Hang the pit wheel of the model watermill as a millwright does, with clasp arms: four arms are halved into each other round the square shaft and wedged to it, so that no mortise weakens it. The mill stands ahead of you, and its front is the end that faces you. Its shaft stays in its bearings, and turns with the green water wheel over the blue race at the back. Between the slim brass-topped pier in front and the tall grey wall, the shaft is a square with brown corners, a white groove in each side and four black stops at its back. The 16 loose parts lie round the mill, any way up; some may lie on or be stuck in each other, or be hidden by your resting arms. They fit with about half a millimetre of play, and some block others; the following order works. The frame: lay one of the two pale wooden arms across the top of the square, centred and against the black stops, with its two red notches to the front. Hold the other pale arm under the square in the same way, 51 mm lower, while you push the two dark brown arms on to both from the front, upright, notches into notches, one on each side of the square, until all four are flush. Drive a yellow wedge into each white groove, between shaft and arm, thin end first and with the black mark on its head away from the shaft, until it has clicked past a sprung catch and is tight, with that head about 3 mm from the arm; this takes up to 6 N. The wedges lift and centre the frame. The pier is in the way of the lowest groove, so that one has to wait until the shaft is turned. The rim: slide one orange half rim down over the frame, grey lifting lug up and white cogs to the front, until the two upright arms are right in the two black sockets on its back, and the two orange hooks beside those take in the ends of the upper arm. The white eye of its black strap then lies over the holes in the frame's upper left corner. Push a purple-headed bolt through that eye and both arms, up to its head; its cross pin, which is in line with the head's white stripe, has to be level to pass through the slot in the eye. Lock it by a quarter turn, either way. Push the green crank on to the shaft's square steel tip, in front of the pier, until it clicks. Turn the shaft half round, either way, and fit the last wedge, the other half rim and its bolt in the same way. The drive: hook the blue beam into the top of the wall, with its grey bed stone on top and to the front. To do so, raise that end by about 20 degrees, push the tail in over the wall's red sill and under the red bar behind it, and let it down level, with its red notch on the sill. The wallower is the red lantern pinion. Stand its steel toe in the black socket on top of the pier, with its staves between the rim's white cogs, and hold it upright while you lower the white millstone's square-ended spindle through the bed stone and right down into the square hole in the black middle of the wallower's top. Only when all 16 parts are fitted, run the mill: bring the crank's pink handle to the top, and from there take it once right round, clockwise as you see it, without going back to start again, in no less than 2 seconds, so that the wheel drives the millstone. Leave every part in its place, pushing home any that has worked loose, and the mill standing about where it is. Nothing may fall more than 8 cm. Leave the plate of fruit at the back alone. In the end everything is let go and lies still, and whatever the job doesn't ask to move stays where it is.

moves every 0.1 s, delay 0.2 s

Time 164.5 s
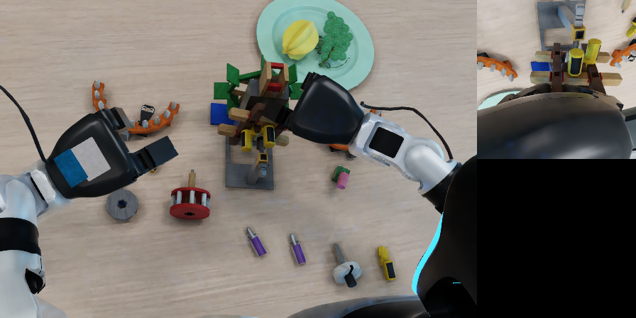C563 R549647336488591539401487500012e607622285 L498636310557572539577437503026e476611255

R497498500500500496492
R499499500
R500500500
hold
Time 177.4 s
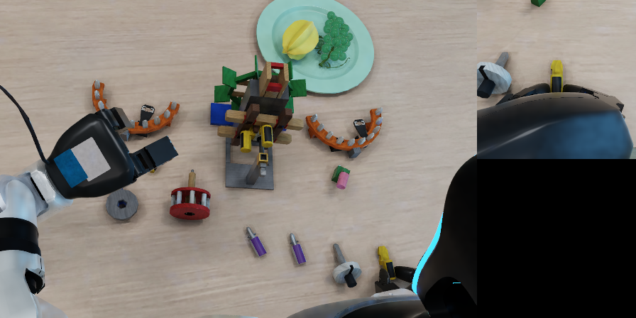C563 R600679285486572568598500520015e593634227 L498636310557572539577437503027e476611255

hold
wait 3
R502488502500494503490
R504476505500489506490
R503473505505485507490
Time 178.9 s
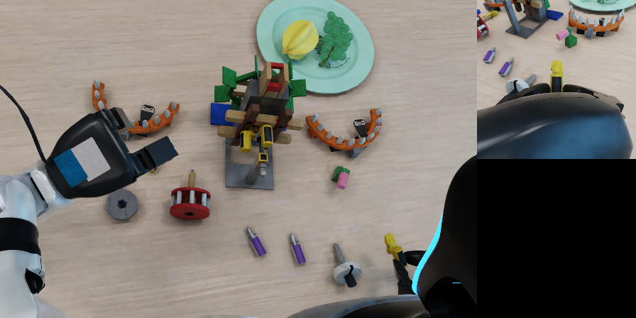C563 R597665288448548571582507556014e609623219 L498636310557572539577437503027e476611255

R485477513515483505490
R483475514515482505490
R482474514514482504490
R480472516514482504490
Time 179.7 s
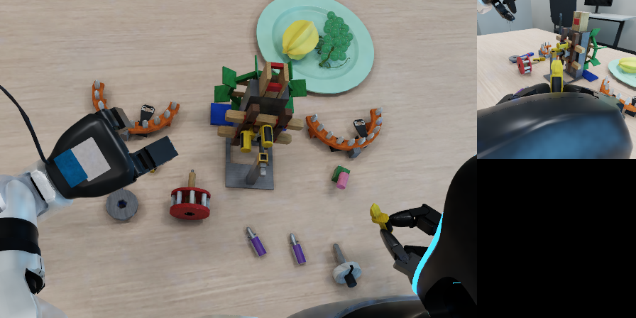C563 R583648297416517551551493586014e617621225 L498636310557572539577437503027e476611255

R473464521511481502490
R471463522511480501490
R470461523510480500490
R470461523510481499490
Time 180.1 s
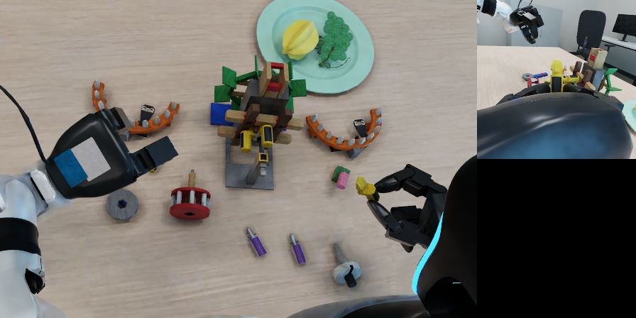C563 R572635305405507531529482594014e620625237 L498636310557572539577437503027e476611255

R471462522509481498490
R474466520510482497490
R477471518510482496490
R488485512501489499490
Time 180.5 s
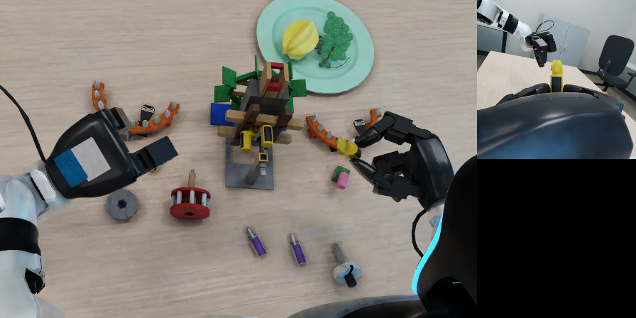C563 R560620312400505506505468594014e620628254 L498636310557572539577437503027e476611255

R496494508493496502490
R501498504493500502490
R503495505
R504495504
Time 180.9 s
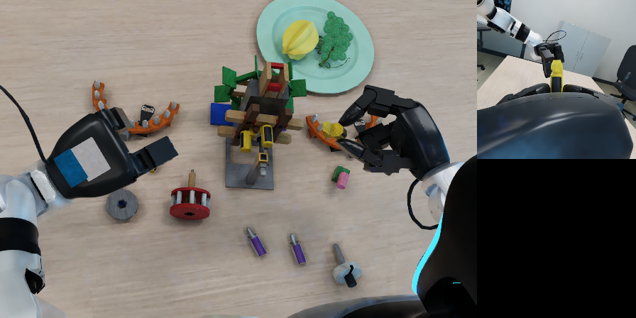C563 R556618314400504495494472596014e619628263 L498636310557572539577437503027e476611255

R503494504
R503494504
R503494504
R503495504
R502497502
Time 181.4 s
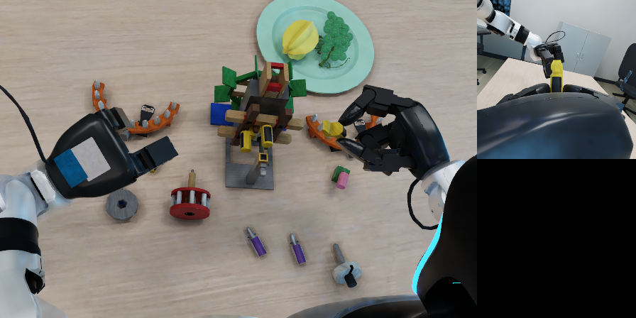C563 R556617315400504496495472596014e619628264 L498636310557572539577437503027e476611255

R501498501
hold
hold
hold
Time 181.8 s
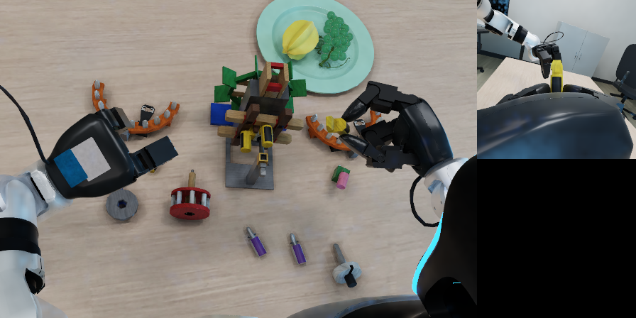C563 R556616315400504497496470595014e619628264 L498636310557572539577437503027e476611255

hold
R499503500492501503490
R499505501485503505490
R499509501479504507490
R498513499478504507490
R497516499478503507490
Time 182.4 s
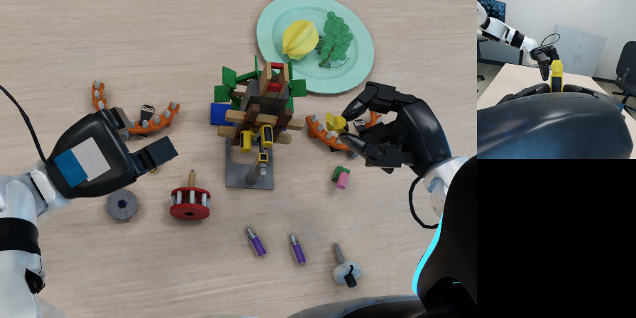C563 R556617316400499499499484599014e617629265 L498636310557572539577437503027e476611255

R497518499478503507490
R497521499477503507490
R497522499477503507490
R496524498477503506490
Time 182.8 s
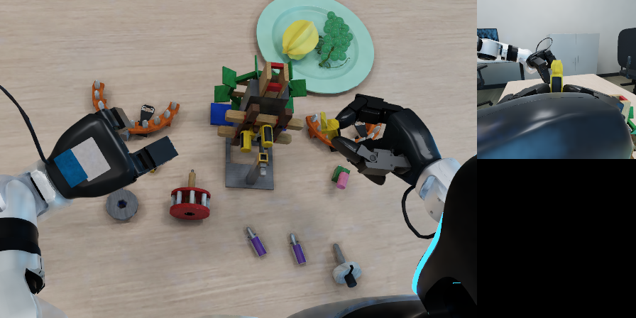C563 R555623316400491505504510599014e612632265 L498636310557572539577437503027e476611255

R496525498477503506490
R495526497477503507490
R495527496477503507490
R495527495477503507490
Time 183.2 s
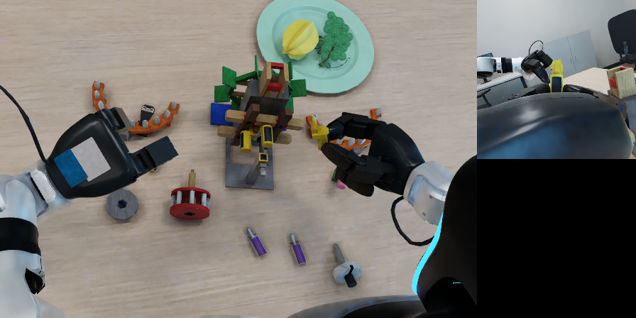C563 R555630316402487514508536593014e607635265 L498636310557572539577437503027e476611255

R494527495477502507490
R494527495477502508490e494503497
R494527495477502508490e496502498
R493526495477502509490
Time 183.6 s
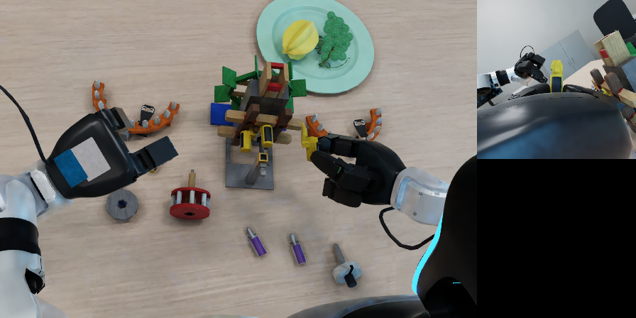C563 R554639316404485523510560580014e602637263 L498636310557572539577437503027e476611255

R491525495477502509490
R491523495478502509490
R492522496478501508490
R492520496478501509490
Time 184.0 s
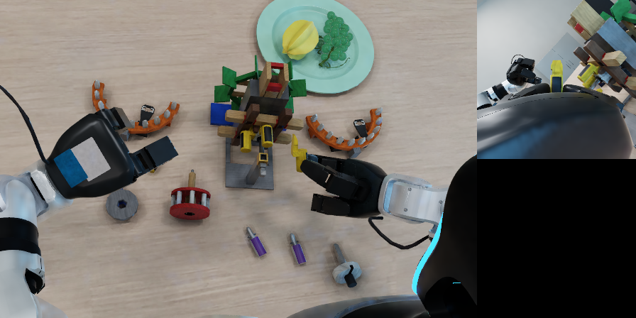C563 R553648316407484532508579561014e600637264 L498636310557572539577437503027e476611255

R492518497477501509490
R492516498478502509490
R491513498479501509490e497497510
R492508497485500507490e499498507
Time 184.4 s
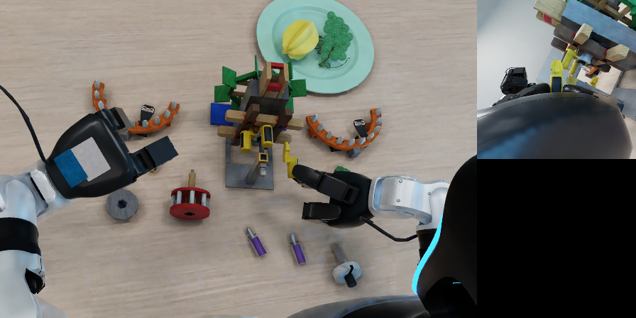C563 R552656316410487541503594535014e597637266 L498636310557572539577437503027e476611255

R492506498486500506490
R492505500486500506490
R492504501486500507490
R492503501486501507490
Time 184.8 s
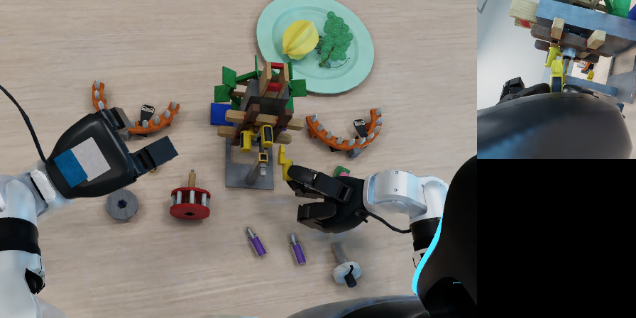C563 R551659317411490545499598518014e596636270 L498636310557572539577437503027e476611255

R492502502485501507490
R492500504485501507490
R494500501490500505490
R495500498495499503490e492500503
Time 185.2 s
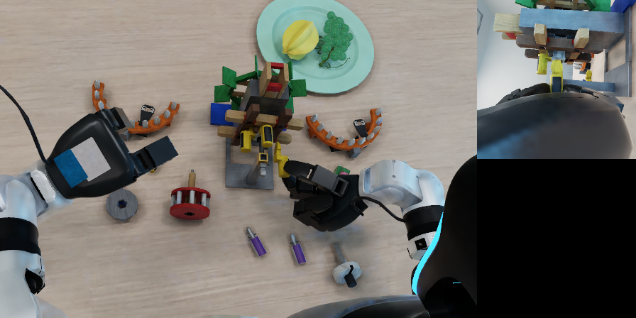C563 R550660319413493549494600504014e595635273 L498636310557572539577437503027e476611255

R495499497e493501500
R496499497
R497500497
R496499497
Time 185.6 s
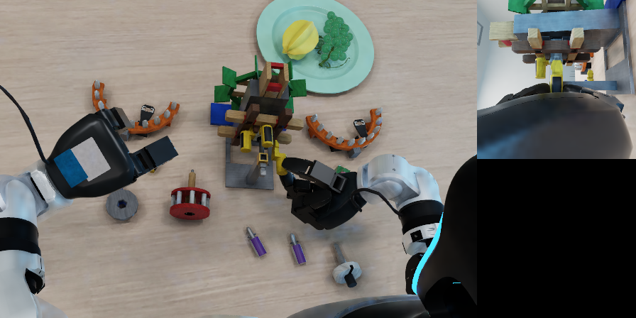C563 R550660320414494551492600499014e593634274 L498636310557572539577437503027e476611255

R496499497
R496499498
R497499499
R498499500
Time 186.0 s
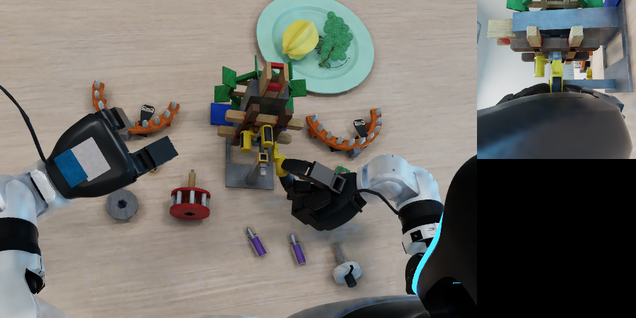C563 R549660319413494549493600499014e593634274 L498636310557572539577437503027e476611255

hold
hold
hold
hold
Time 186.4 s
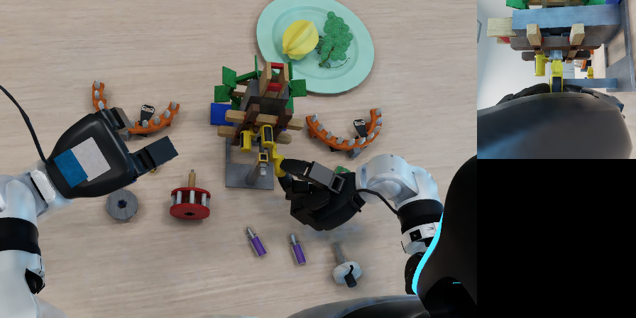C563 R549660319413493549492600499014e593634275 L498636310557572539577437503027e476611255

R498500504501501501490
R497500508
R498502507
R500503503
R502503501
R502502504
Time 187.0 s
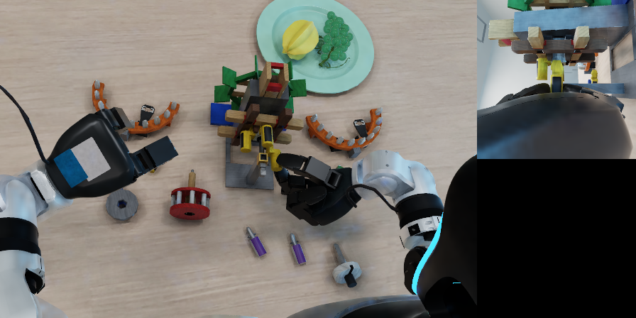C563 R547659321413491549490599500014e593633277 L498636310557572539577437503027e476611255

R501501506
R501502505e495497505
R501502505
R502502506
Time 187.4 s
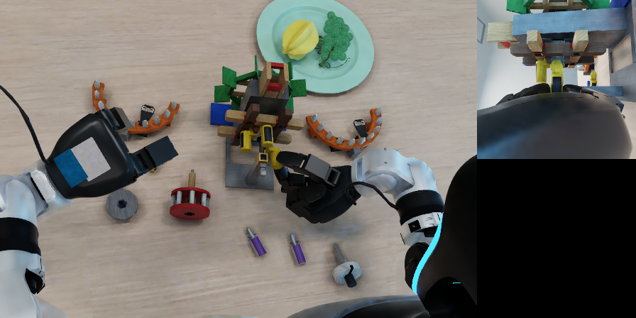C563 R547659322413492549490600500014e593632278 L498636310557572539577437503027e476611255

R502501507
R502501507
R501501504
R501501502
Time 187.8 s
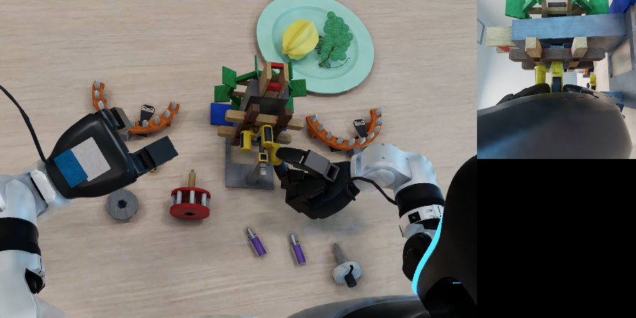C563 R547659324413492549490600500014e592631280 L498636310557572539577437503027e476611255

hold
hold
hold
hold
hold
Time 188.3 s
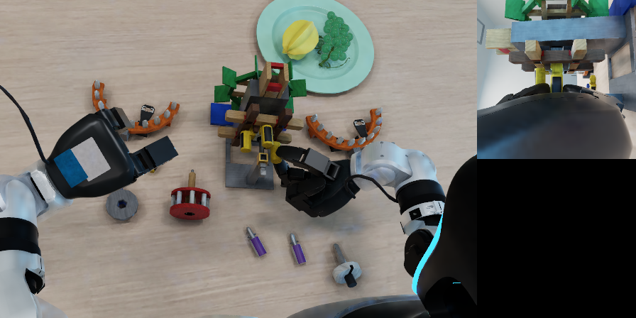C563 R547659324413492549490600500014e592631281 L498636310557572539577437503027e476611255

R501500504
R501500507
R501500508
R501500508
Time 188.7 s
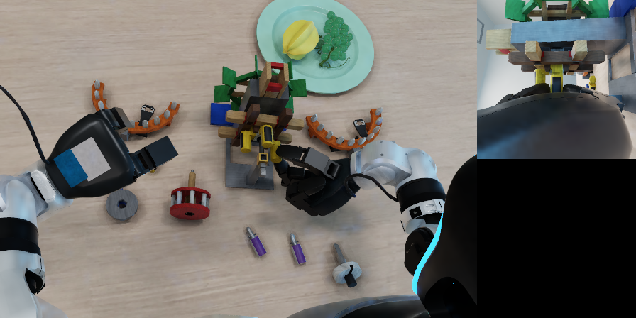C563 R548659325413492549491600500014e592630282 L498636310557572539577437503027e476611255

R501500506
R501499505501502501490
R501498505
R502497507502503500490
